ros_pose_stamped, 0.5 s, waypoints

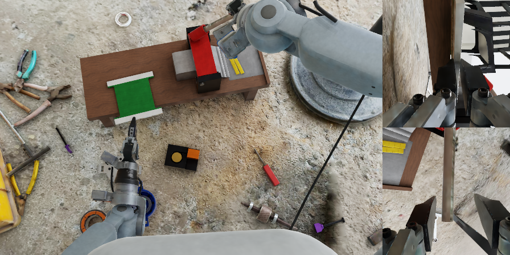R 650 -132 362, 61 8 -79, 63 55 55, 39. L 458 156 145, 99 -12 1, 0 1 100, 6. Camera 104 7 1197, 29 -2 -96, -5 -100 0
right_pose: {position: {x: 0.6499, y: -0.1323, z: 0.3621}, orientation: {x: 0.436, y: 0.840, z: 0.187, w: 0.265}}
right_gripper: {position: 0.0388}
left_pose: {position: {x: 0.4578, y: 0.1555, z: 0.1448}, orientation: {x: 0.526, y: 0.469, z: 0.468, w: 0.533}}
left_gripper: {position: 0.0059}

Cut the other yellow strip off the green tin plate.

right_pose: {position: {x: 0.6514, y: -0.1319, z: 0.3641}, orientation: {x: 0.436, y: 0.839, z: 0.188, w: 0.267}}
right_gripper: {position: 0.0398}
left_pose: {position: {x: 0.4579, y: 0.1590, z: 0.1475}, orientation: {x: 0.524, y: 0.471, z: 0.471, w: 0.530}}
left_gripper: {position: 0.0000}
